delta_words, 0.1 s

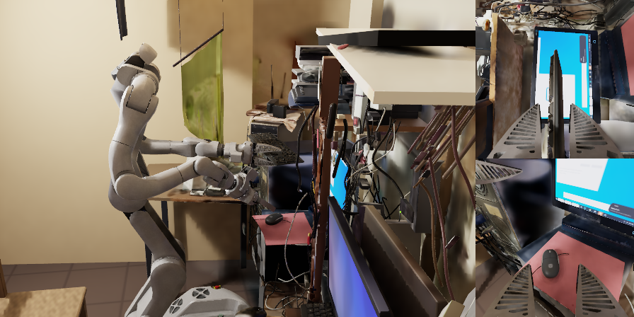R 113 827 1695, 58 64 51, 67 0 -75, 84. L 176 673 1863, 98 6 -19, -6 100 -2, 54. Camera 938, 0 34 94, 100 0 0

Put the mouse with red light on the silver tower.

R right 12 down 19 away 16 tipnear 1 ccw 4 tipleft 1 open 1 L down 1 away 3 tipaway 0 open 2
